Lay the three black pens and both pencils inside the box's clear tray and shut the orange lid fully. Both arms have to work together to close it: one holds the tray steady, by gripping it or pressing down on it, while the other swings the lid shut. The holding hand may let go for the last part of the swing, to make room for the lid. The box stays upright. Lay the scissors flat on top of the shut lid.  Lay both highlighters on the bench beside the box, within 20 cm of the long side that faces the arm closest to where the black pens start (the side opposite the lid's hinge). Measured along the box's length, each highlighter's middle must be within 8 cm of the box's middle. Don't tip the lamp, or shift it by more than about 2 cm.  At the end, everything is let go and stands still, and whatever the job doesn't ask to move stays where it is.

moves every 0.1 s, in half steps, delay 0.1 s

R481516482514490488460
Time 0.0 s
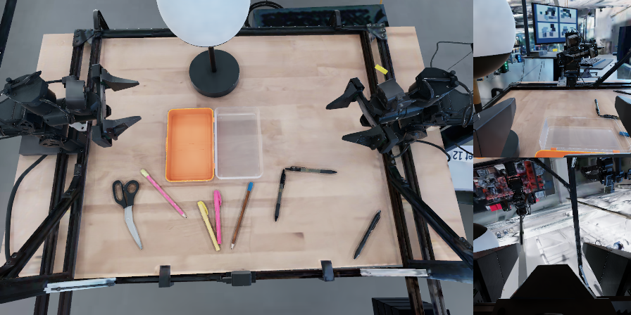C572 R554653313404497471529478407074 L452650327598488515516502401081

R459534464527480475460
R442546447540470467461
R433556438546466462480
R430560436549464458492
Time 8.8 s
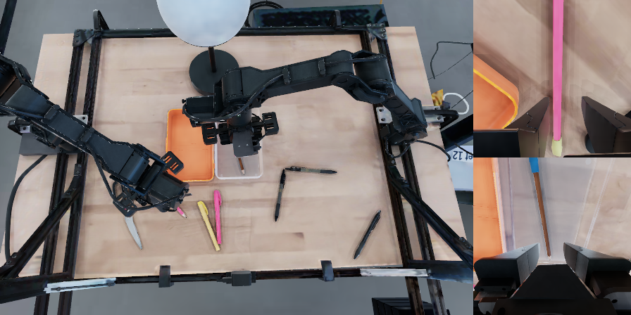C572 R510688315507600495599493508031 L447704287502600500430501428026

R607518417502528494500
R605520417502528494500
R608520419500528493500
R607520417500528493500
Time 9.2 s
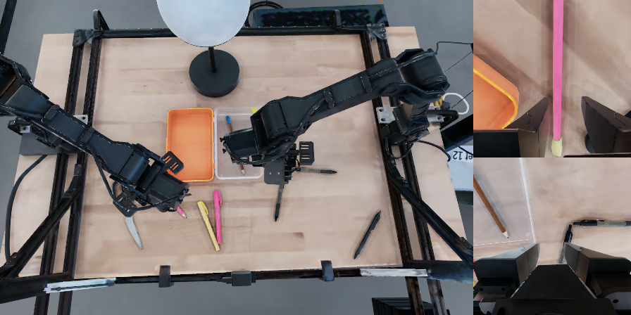C572 R535692296511599495598488486031 L447704287502600500430501428026

R607520417501528496500
R606518418501528496500
R606520418502530494500
R605518417500530493500
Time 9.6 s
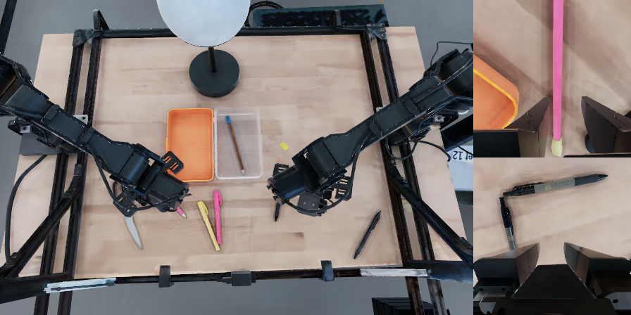C572 R554695281513599494594486469031 L447704287502600500430501428026

R606518418500528493500
R606516418501528496500
R605516420502528494500
R602516420502528494500
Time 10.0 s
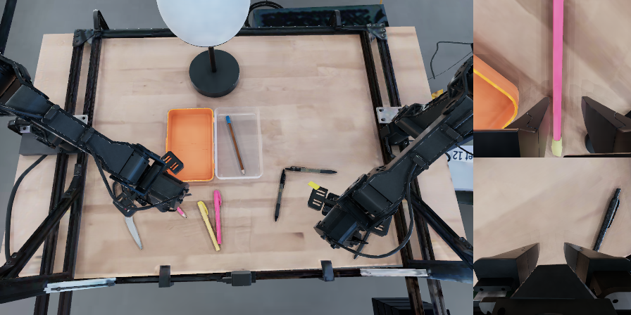C572 R578699263516599493584483449031 L447704287502600500430501428026

R581514437501524496500
R562510453501518496500
R531506477500510497500
R509502491
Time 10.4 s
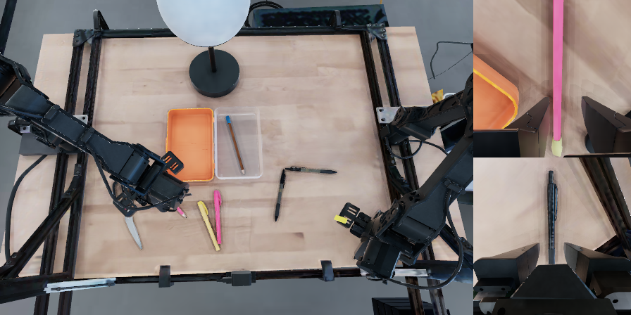C572 R588700255517598492578482441031 L447704287502600500430501428026

hold
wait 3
R500504500 L502502501
R503508500 L502506501
R502510501 L503506502
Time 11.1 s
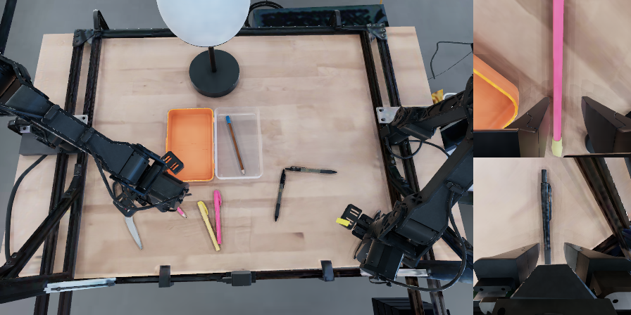C572 R588701255516598491578482441031 L448705287502600500430501428026

R500510500 L500508503
R500510503 L502508501
R502512501503498500500 L500510503
R502512501 L502508504
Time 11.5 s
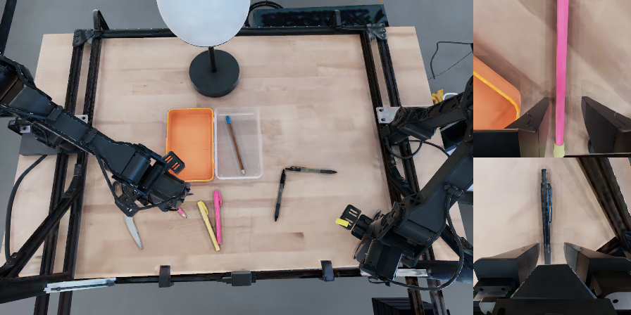C572 R588703255517598492579482441031 L448706288502600500431501428026

R500510500 L502508504
R500508503 L502508501
R500504503 L500510500
R500502500 L499510502
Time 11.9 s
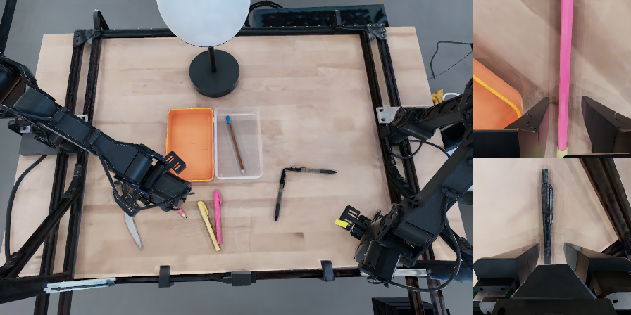C572 R588704255517598492579482441031 L449707288502600500431501428026

L499510502
L500510500
L500512500
L499512502
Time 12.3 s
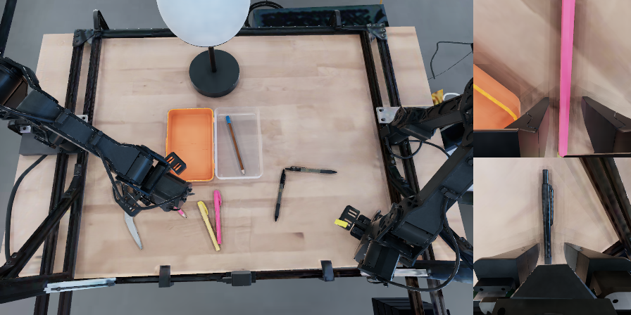C572 R588704255517598493579482441031 L449709288502600499431501428026

L500500500
L500500500
L500502500
hold
